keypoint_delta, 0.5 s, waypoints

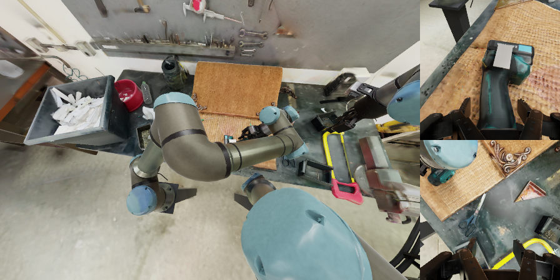R 497 456 242, 3 100 5, 73 -6 69, 60. L 164 708 258, -59 79 -17, -21 6 98, 74. Camera 765, -5 92 38, 100 5 0

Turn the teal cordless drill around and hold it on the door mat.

R500500500503500503497500497 L499503500512496441487504561
